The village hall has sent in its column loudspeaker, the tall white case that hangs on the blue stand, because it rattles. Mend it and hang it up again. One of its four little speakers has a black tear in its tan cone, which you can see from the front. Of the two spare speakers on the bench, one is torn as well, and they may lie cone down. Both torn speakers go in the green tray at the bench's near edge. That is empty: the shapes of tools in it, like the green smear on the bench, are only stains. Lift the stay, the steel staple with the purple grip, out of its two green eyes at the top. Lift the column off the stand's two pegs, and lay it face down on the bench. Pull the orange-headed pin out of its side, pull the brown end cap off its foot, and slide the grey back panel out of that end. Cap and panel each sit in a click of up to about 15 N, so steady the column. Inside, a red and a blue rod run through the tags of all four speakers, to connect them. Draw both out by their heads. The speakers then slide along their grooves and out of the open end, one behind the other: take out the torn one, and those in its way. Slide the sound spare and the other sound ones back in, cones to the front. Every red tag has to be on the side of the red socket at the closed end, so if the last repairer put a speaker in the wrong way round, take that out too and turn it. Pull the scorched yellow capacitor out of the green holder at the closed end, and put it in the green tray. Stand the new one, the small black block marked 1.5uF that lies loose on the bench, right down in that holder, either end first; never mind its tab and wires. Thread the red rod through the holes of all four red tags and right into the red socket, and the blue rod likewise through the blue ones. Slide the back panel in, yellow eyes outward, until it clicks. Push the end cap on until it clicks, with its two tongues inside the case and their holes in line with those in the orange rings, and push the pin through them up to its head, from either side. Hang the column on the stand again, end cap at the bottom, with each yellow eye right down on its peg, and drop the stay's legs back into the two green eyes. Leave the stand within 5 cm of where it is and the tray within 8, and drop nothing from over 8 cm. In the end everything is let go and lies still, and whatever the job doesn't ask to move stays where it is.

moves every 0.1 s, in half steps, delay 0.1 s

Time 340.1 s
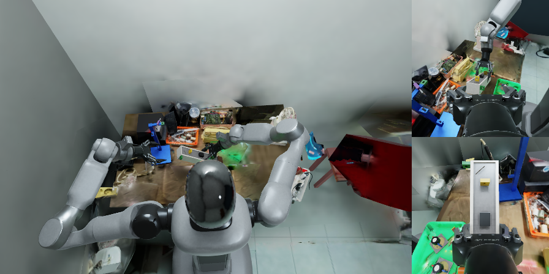C561 R483842406424563483487512598065e593732382 L445782390570565529539500408092e360744285

R448448485498488538490
R451450487498488538490
R450448485498488538490
R446448484497488536490
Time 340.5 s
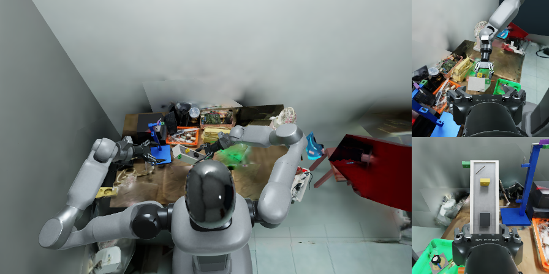C561 R474832402413541474475509596065e592742381 L445782390570565529539500408092e360744285

R445446482497486536490
R448450483497486536490e478570494
R451454489497488534490e478574489
R459458493498492530490
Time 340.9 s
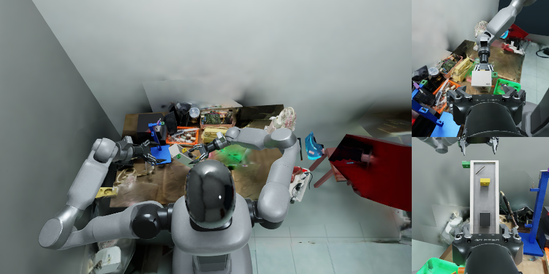C561 R465824397409519463464504593065e588752381 L445782390570565529539500408092e360744285

R461460494499494525490
R477474498500496515490
R488486501500500506490e496518495
R493488504e503512495
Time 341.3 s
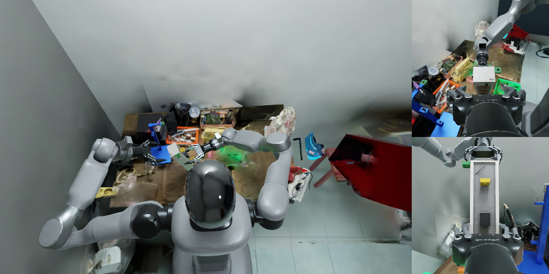C561 R461820396409510461460501592065e585759380 L445782390570565529539500408092e360744285

R495488504
R494488502
R494490502
R496492501
R496492501
